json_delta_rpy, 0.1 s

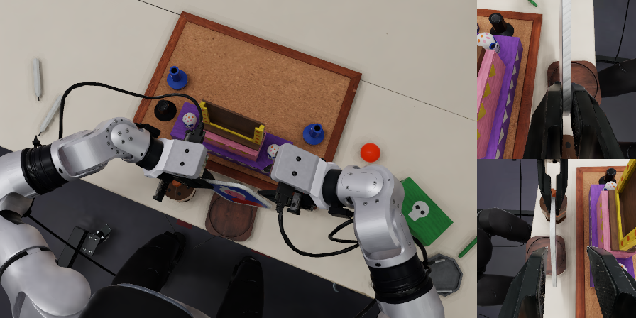R 269 -44 199, -11 76 -64, 99 8 -7, 32. L 243 45 130, 2 -78 -63, -99 -8 7, 6. Camera 147 -46 849, 21 8 -97, 37 -93 0

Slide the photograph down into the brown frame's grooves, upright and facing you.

{"left": {"position": {"x": 0.9, "y": -0.4, "z": -1.2}, "grip": 0.00}}
